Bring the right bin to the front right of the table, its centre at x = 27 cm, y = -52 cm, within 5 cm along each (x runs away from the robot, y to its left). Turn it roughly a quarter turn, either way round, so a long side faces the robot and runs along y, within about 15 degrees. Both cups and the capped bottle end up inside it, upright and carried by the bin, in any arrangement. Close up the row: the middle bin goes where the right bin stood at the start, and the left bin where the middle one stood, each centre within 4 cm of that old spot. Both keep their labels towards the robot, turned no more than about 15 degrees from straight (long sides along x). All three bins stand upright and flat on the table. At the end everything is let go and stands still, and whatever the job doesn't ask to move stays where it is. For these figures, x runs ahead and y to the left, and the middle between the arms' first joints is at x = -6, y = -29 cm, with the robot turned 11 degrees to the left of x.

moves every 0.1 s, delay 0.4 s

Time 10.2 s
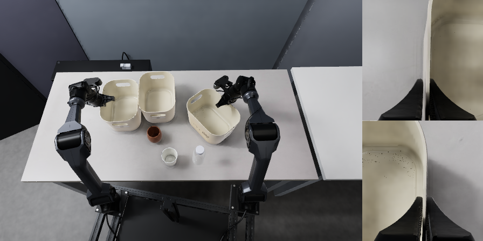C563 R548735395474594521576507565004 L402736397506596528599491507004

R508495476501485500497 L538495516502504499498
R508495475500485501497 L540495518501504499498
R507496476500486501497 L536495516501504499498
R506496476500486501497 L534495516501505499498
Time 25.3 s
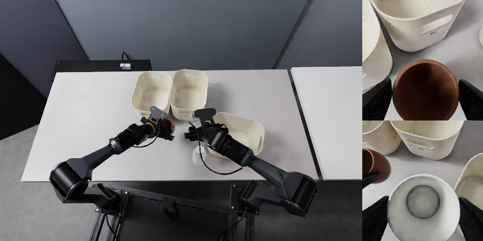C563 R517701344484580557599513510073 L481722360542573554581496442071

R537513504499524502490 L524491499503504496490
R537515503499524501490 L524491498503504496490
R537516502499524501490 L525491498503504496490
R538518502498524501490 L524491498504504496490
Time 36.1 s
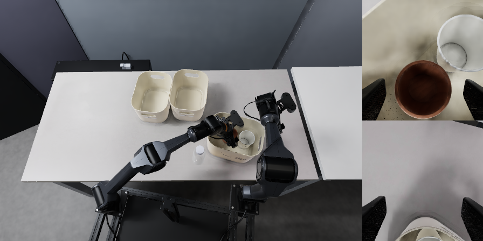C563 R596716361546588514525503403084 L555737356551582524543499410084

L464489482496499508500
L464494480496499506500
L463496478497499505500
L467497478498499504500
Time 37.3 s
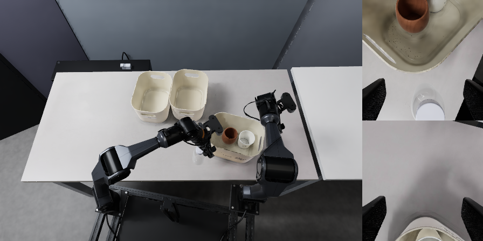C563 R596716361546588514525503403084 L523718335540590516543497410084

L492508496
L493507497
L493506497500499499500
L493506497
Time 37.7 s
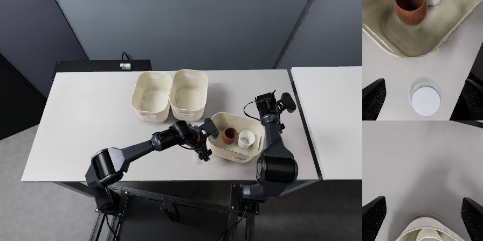C563 R596716361546588514525503403084 L520718333540590516543497410084

L494505498
L497505499
L498504500
L499504500
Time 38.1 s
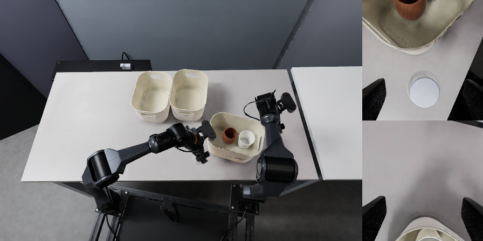C563 R596716361546588514525503403084 L518719332541590517543497410084

L499504500
L499504500
L500503500
hold
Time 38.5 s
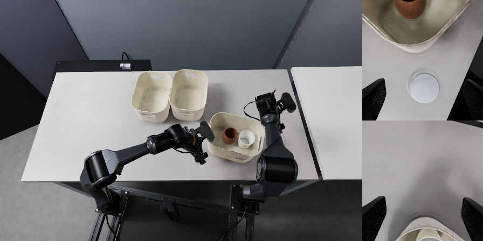C563 R596716361546588514525503403084 L517719331541590517543497410084

hold
hold
hold
L500508501500500501478
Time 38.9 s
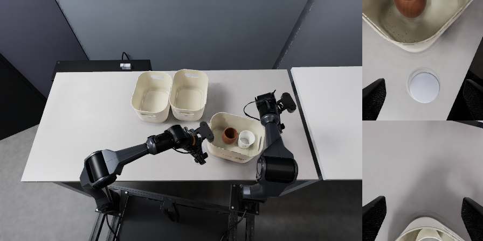C563 R596716361546588514525503403084 L517720331541590517544497410084

L500513501500500501478
L500516500500500501490
L501516501
L501515501
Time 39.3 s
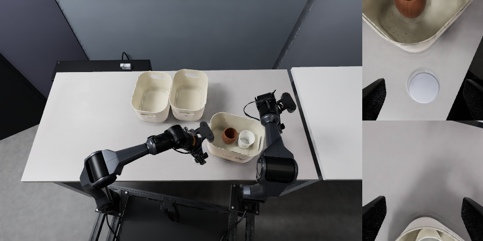C563 R596716361546588514525503403084 L517720331541590517544497410079

L501514501
L501513501
L501513501
L501512500
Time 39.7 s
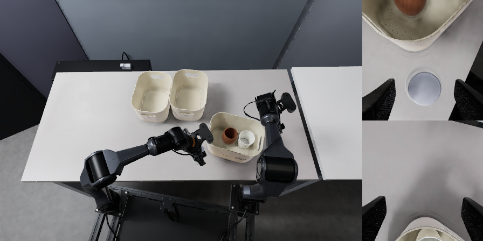C563 R596716361546588514525503403084 L517724331541589517544497410063

L500510500
L500507500
L500505501
L500505501
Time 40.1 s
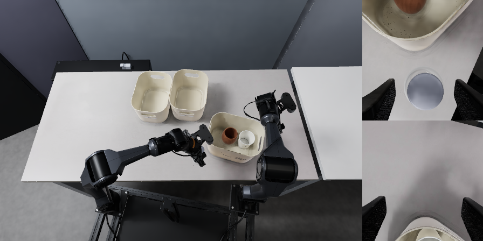C563 R596716361546588514525503403084 L517726331541589517544497410063

L500505500
L500505501
L500504500
L500502500
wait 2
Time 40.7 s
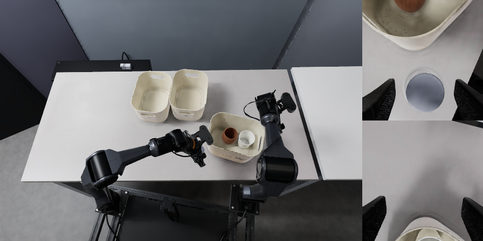C563 R596716361546588514525503403084 L517728331541590517544497410063

hold
L500500500500500500460
L500500500500500500460
L500500500500500500460
L500500500500500500465
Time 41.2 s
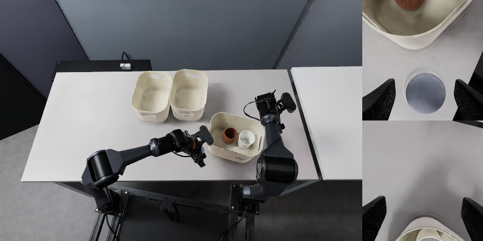C563 R596716361546588514525503403084 L517728331541590517544497410063

L500500500500500500465
L500500500500500500465
L499484500
L499468500
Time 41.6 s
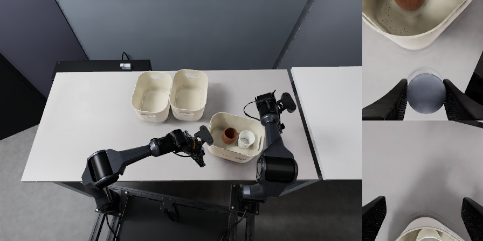C563 R596716361546588514525503403084 L517728331541590517544497410036

L499470500
L499479500
L498489500
L498492500
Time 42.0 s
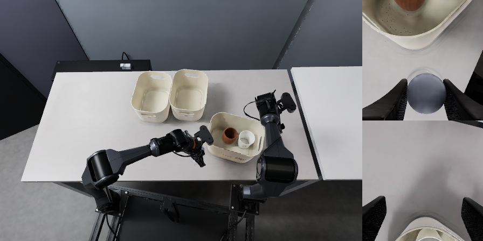C563 R596716361546588514525503403084 L517726331540590517544497410036

L499492500
L499492500
L499493500
L500495500
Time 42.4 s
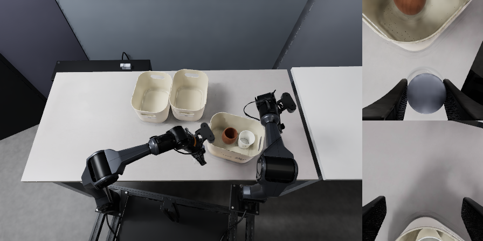C563 R596716361546588514525503403084 L517723331540590516544497410036

L500497500
hold
hold
hold
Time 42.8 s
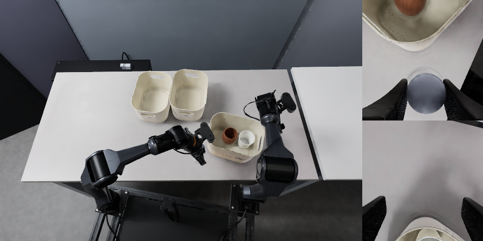C563 R596716361546588514525503403084 L517721331540590517544497410036

L499486499500500501490
L498472498499500502490
L496454495500500499490
L494444493501500496490
L495441494504500490490
L498440497507500485490
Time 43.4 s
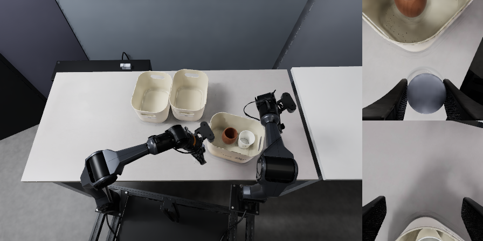C563 R596716361546588514525503403084 L517718331540590517544497410036

L506450505508500481490
L513459511509500479490
L524479521508499483490
L530497527506499488490
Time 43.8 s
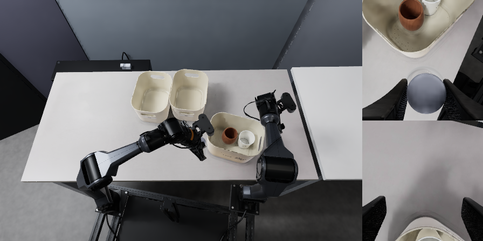C563 R596716361546588514525503403084 L516699330546586520544497410036

L531509528504500493490
L531522526501500499490
L530529522499500503490
L529534520497500506490
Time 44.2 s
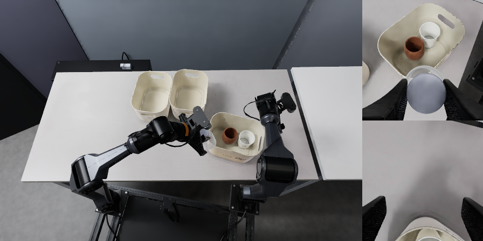C563 R596716361546588514525503403084 L520686333562573528544497410036

L520526514497501505490
L515530511496501508490
L515535510495501510490
L517542510493500512490
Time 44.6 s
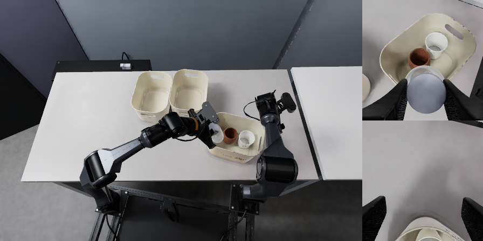C563 R596716361546588514525503403084 L529692341562572530545498411036

L512534507495500510490
L509536506495500510490
L508536505495500509490
L508536505495500509490
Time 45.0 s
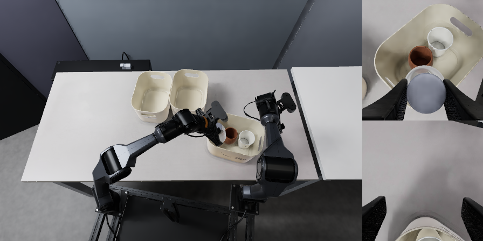C563 R596716361546588514525503403084 L534701345556578527545498411036

L507535504495500508490
L504525503497500506490
L503520502498500503490
L502518502
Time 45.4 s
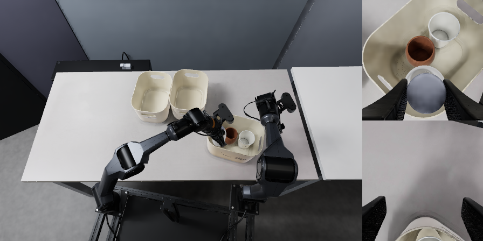C563 R596716361546588514525503403084 L538712347548585522545498411036

L503519502499500502490
L503519502
L503518502
L503517503
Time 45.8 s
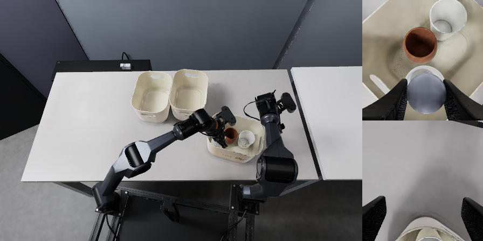C563 R596716361546588514525503403084 L539719347543588519545498411036

L503517503499499501490
L503518502
L502515502
L502512502
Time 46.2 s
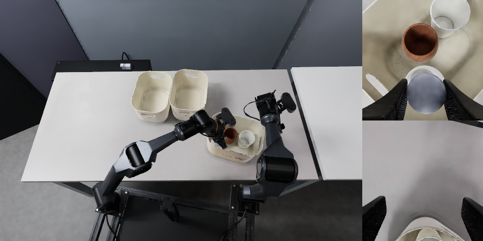C563 R596716361546588514525503403084 L539722347541589519545498411036

L502510502
L502509502
L501509503
L501509503
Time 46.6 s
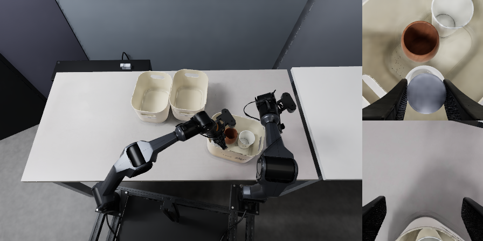C563 R596716361546588514525503403084 L539725347541589518545497411036

L501508502
L501505501
L500502500
hold
hold
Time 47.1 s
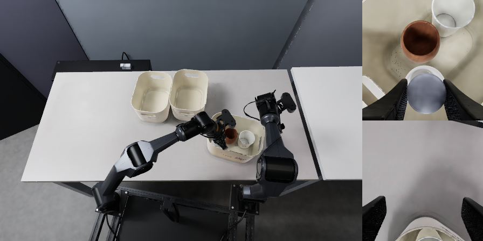C563 R596716361546588514525503403084 L540726348541590518546497411036

L500501500500500500519
L500501500500500500519
L500501500500500500516
hold
hold
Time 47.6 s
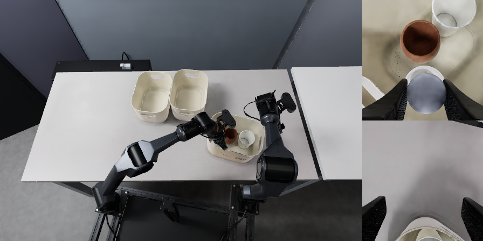C563 R596716361546588514525503403084 L540727348541589518546497411039

hold
hold
L500491500
L499482500500500499500
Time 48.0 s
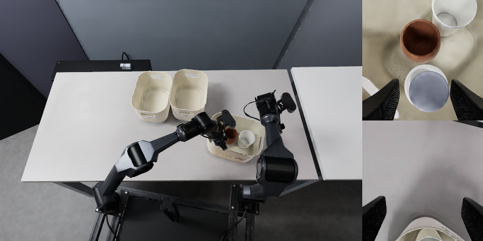C563 R596716361546588514525503403084 L540727348541590518546497411054

L494467497501500497500
L488457494502500496500
L483453492503500495500
L479453491502500495500
L484471493
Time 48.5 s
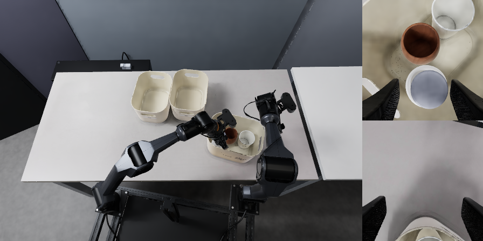C563 R596716361546588514525503403084 L540724348541589519546497411054

L490486496
L494497498
L495500498
L495499498
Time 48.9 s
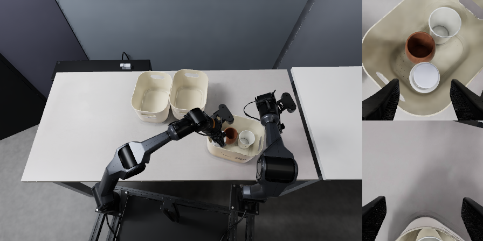C563 R596716361546588514525503403084 L536709346548585522545498411054

L496498498
L497497498
L498497499
L499498499
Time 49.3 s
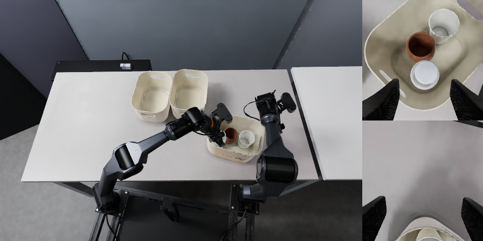C563 R596716361546588514525503403084 L535709346547586522546498411054

hold
hold
hold
hold
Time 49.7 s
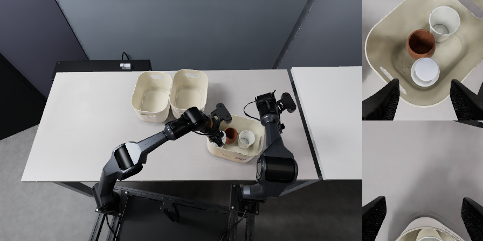C563 R596716361546588514525503403084 L534708345546586521546498411054

hold
hold
hold
hold
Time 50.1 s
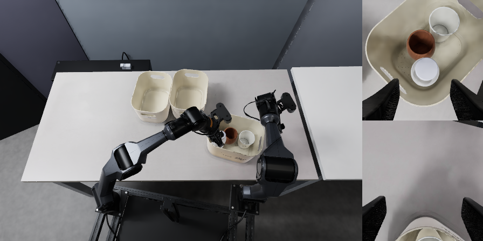C563 R596716361546588514525503403084 L534708345547586521546497411054

hold
hold
hold
hold
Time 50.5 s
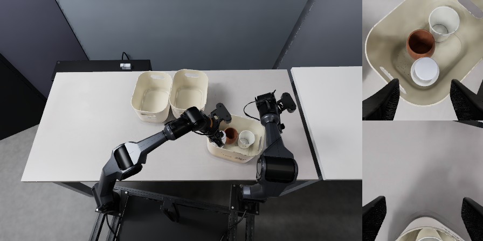C563 R596716361546588514525503403084 L534708345546586521546497411054

hold
hold
hold
hold
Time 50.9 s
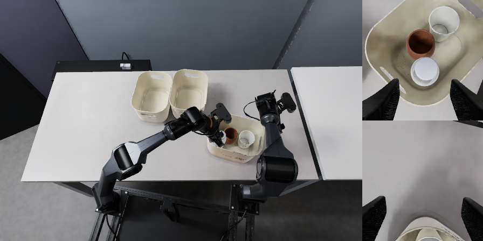C563 R596716361546588514525503403084 L534708345546586521546497411054

done
